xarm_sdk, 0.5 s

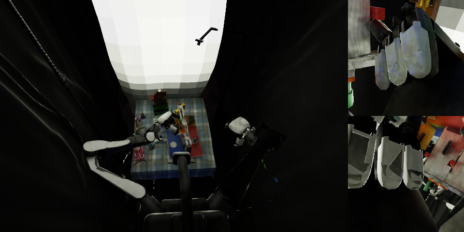R 362 -324 124, -6 46 -89, -94 -33 -11, 85, tips 37 131 72, 41 20 87, 26 79 3, 39 82 -12, 57 74 -22. L 419 -28 143, -14 -97 -21, 98 -11 -14, 60, tips 20 -115 83, 22 -33 89, 19 -76 14, 35 -76 4, 52 -75 -7. Camera -126 46 1162, 52 -3 -85, -4 -100 1
right.set_servo_cartesian([361.6, -324.1, 124.0, -173.0, 26.7, -67.5])
right.set_gripper_position(773)
right.move_thumb(37.0, 130.9, 72.0)
right.move_index(41.1, 19.5, 87.2)
right.move_middle(25.8, 79.4, 3.4)
right.move_ring(39.1, 81.9, -12.1)
right.move_little(56.7, 73.7, -21.6)
left.set_servo_cartesian([419.5, -28.2, 142.8, -146.0, 75.3, 116.6])
left.set_gripper_position(545)
left.move_thumb(20.1, -115.5, 82.8)
left.move_index(22.2, -33.3, 89.5)
left.move_middle(18.8, -76.1, 14.4)
left.move_ring(35.1, -75.5, 3.5)
left.move_little(51.8, -74.9, -6.9)

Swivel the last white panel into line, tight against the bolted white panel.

right.set_servo_cartesian([361.7, -323.9, 124.0, -172.9, 26.7, -67.5])
right.set_gripper_position(806)
right.move_thumb(37.0, 130.2, 72.1)
right.move_index(41.2, 19.8, 87.2)
right.move_little(56.6, 73.6, -21.6)
left.set_servo_cartesian([422.7, -31.2, 143.7, -145.7, 75.6, 117.0])
left.set_gripper_position(595)
left.move_thumb(20.1, -115.2, 82.8)
left.move_index(22.3, -33.8, 89.4)
